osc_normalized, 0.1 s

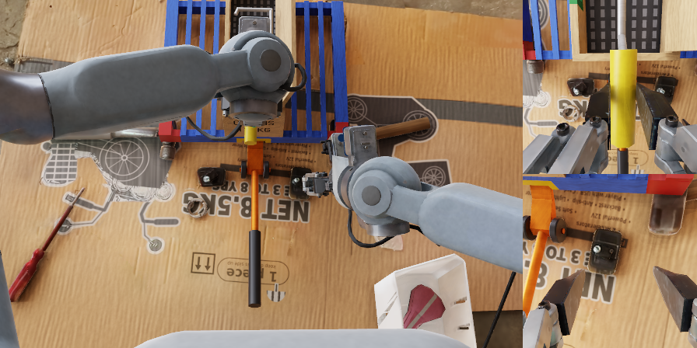R 378 -103 108, 28 18 -94, 13 -98 -15, 60. L 462 25 216, 14 3 -99, -2 -100 -4, 20. Camera 107 12 1219, 25 0 -97, -1 -100 0

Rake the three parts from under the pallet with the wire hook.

[0.004, 0.045, -0.045, -0.041, 0.034, -0.071, -0.18, 0.076, 0.002, -0.017, 0.000, 0.000, 0.000, 1.00]
